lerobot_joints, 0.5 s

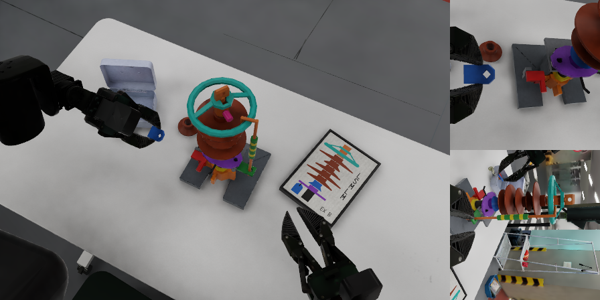R joints -25 -83 65 -111 -60 -27 13, 438 -200 204, 63 75 -21, 77 -64 0, 19. L joints -46 57 -59 -117 0 42 -46, 494 160 108, 36 -37 -85, -92 -2 -38, 27. Camera 157 -213 954, 40 22 -89, 49 -87 0
{"right_j1.pos": -24.6, "right_j2.pos": -83.1, "right_j3.pos": 65.2, "right_j4.pos": -111.4, "right_j5.pos": -59.8, "right_j6.pos": -27.4, "right_j7.pos": 12.5, "right_grip.pos": 20, "left_j1.pos": -45.7, "left_j2.pos": 57.2, "left_j3.pos": -59.3, "left_j4.pos": -117.3, "left_j5.pos": 0.5, "left_j6.pos": 42.0, "left_j7.pos": -45.9, "left_grip.pos": 28}

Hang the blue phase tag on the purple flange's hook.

{"right_j1.pos": -24.6, "right_j2.pos": -83.1, "right_j3.pos": 65.2, "right_j4.pos": -111.4, "right_j5.pos": -59.8, "right_j6.pos": -27.4, "right_j7.pos": 12.5, "right_grip.pos": 19, "left_j1.pos": -10.6, "left_j2.pos": 35.0, "left_j3.pos": -29.2, "left_j4.pos": -139.9, "left_j5.pos": 20.4, "left_j6.pos": 75.2, "left_j7.pos": -1.9, "left_grip.pos": 17}
